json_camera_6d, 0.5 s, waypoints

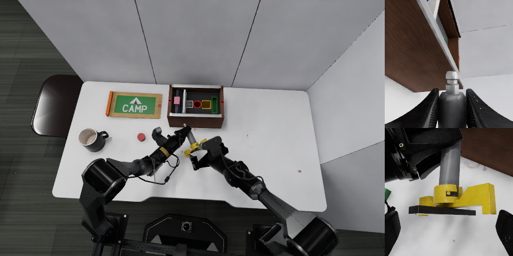R 36 92 860, -46 -22 86, 85 -38 36, 94. L -23 9 918, 65 -62 44, 25 -36 -90, 25. Camera 996, 0 -38 -93
{"right": {"position": [0.036, 0.092, 0.860], "rotation": [-0.241, -0.900, -0.364, 0.852, -0.375, 0.365], "gripper": 0.094}, "left": {"position": [-0.023, 0.009, 0.918], "rotation": [-0.714, -0.696, 0.079, 0.254, -0.363, -0.897], "gripper": 0.025}}

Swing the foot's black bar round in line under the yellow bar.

{"right": {"position": [0.028, 0.077, 0.869], "rotation": [-0.232, -0.890, -0.393, 0.849, -0.382, 0.364], "gripper": 0.069}, "left": {"position": [-0.023, 0.009, 0.918], "rotation": [-0.714, -0.696, 0.079, 0.254, -0.363, -0.897], "gripper": 0.000}}
